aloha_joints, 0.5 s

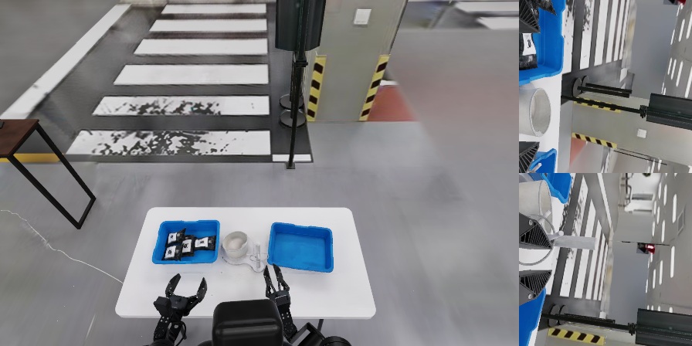R joints 23 -28 31 -123 -4 0 -25, 400 -71 214, 97 25 -6, 26 -96 9, 27. L joints 46 2 14 -139 18 10 -19, 365 244 241, 97 -21 -14, -19 -97 16, 108. Camera -65 -43 1342, 66 2 -75, 2 -100 -1
[0.803, 0.029, 0.243, -2.430, 0.306, 0.177, -0.327, 1.00, 0.399, -0.482, 0.541, -2.138, -0.063, -0.006, -0.439, 0.25]

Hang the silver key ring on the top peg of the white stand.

[0.803, 0.029, 0.243, -2.430, 0.306, 0.177, -0.327, 1.00, 0.459, -0.516, 0.533, -2.222, -0.056, 0.013, -0.456, 0.26]
